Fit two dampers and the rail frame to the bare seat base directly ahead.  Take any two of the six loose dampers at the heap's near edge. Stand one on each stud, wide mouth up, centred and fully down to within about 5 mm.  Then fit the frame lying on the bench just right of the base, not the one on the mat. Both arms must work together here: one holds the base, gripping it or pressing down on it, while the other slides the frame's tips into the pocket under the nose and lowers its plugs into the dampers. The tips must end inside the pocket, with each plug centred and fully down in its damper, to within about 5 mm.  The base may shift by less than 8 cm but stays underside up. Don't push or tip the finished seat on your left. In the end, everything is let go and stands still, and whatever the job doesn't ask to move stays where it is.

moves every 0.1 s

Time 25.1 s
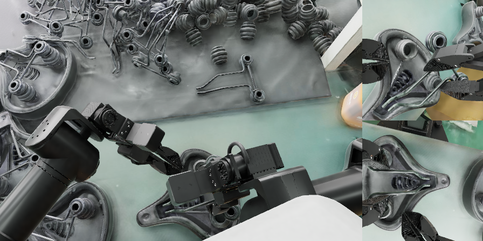C572 R514695268477597492470501595048e598640264 L501706284564571470457501410000e419645228

hold
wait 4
R497503501499499500490
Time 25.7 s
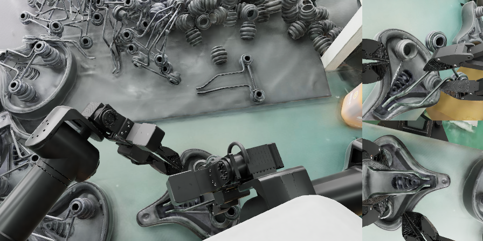C572 R514695268477597492470501595048e598640264 L501706284564571470457501410000e419645228

R495506501498497500490
R493510500498499499490
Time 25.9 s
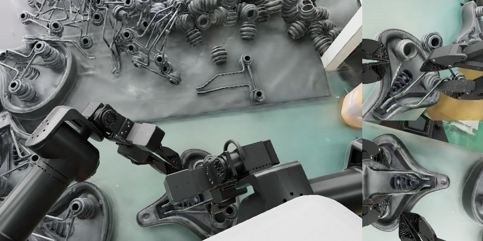C572 R513696269478597490468502595048e598641263 L501706284564571470457501410000e419645228

R492511500498501499490
R488508497497501498490
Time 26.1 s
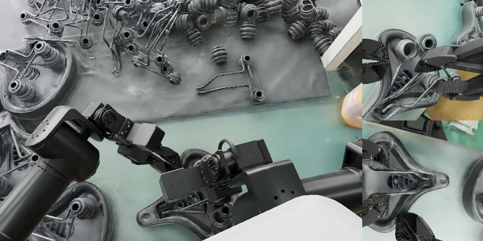C572 R511698269478597489468503595048e596642263 L501706284564571470457501410000e419645228

R487505496497501498490
R487502497497500499490
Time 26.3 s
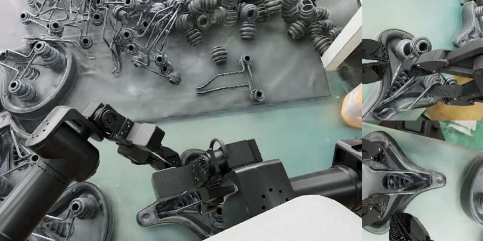C572 R509699268479597488470506595048e592643264 L501706284564571470457501410000e419645228

R490503496496500500490e490499505
R492504499497500502490e499502498
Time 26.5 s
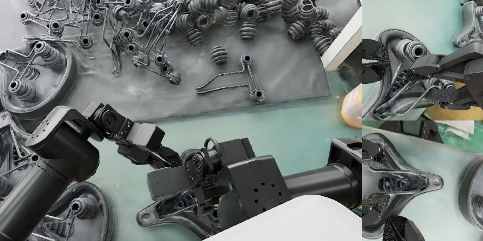C572 R506700267479596484469509595048e590643264 L501706284564571470457501410000e419645228

R494503502498501504490
R498505500497501504490
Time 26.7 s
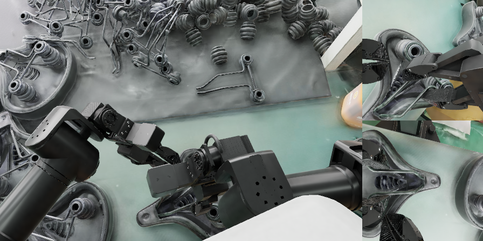C572 R505700267477596483469509595048e591644263 L501706284564571470457501410000e419645228

R501505499498501504490
R502504497499502503490
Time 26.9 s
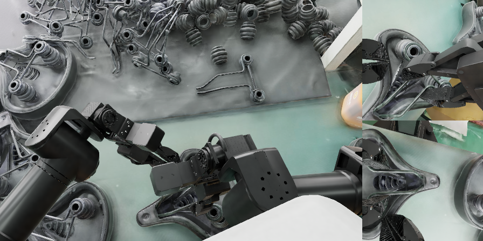C572 R505702267474595482470510595048e593646259 L501706284564571470457501410000e419645228

R503503495500502503490
R502503496502500504490
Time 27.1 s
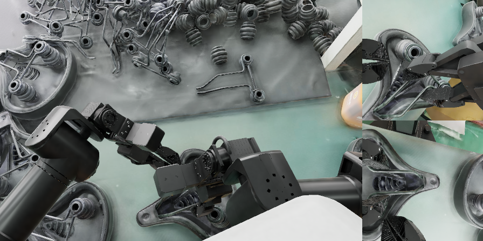C572 R505702266471594483470508595048e595647257 L501706284564571470457501410000e419645228

R502504498504499505490
R502505499504498506490
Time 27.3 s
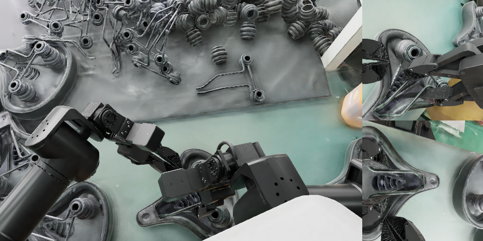C572 R506703266468594485469504595048e598648253 L501706284564571470457501410000e419645228

R502505500504498506490
R502504500502499504490
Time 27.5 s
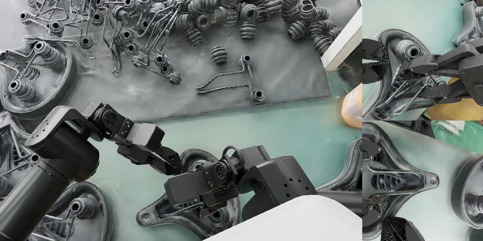C572 R506704266464593487467501594048e601649249 L501706284564571470457501410000e419645228

R502503499
R501502500
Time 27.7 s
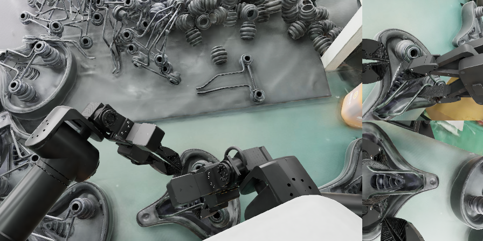C572 R506705266464592487467500594048e602649248 L501706284564571470457501410000e419645228

hold
hold
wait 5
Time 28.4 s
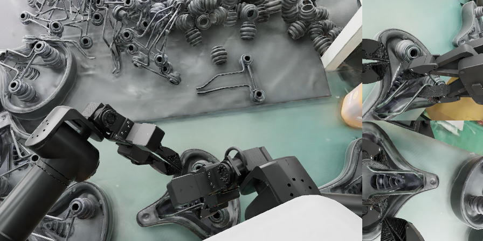C572 R506705266463592487467500594048e602649248 L501706284564571470457501410000e419645228

R501501500500500500517
R501500500500500500517
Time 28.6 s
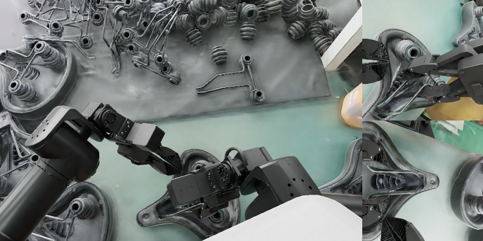C572 R506705266463592487467500594053e602649248 L501706284564571470457501410000e419645228

R500500500499501500515
R499499500499500500507
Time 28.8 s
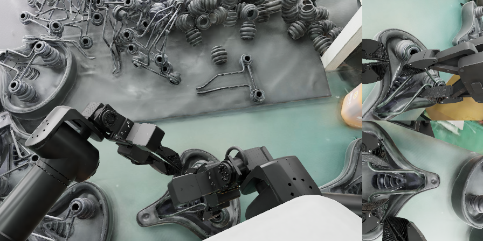C572 R506705266464592487468500595063e603649248 L501706284564571470457501410000e419645228

R499487499
R499475499
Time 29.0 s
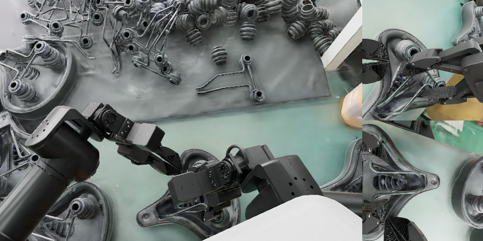C572 R507702266464592487468501595064e603648250 L501706284564571470457501410000e419645228

R510460504 L494489502
R523451508 L488477505
